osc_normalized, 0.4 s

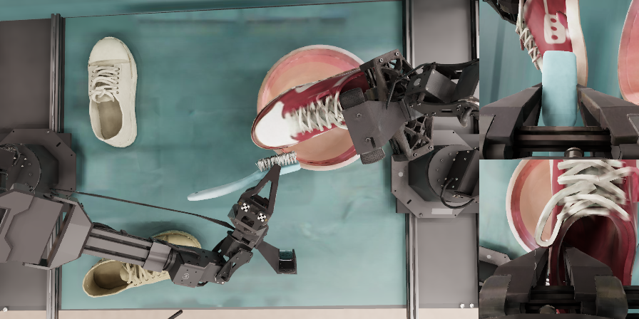R 99 -216 271, 1 25 -97, 92 38 11, 11. L 3 -75 229, 85 -50 13, 7 -12 -99, 30. Camera 4 -9 854, 3 0 -100, 0 -100 0

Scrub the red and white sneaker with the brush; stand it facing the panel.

[-0.013, 0.023, -0.018, 0.000, 0.000, 0.000, 1.00, -0.005, 0.002, 0.030, -0.017, -0.064, -0.013, 1.00]
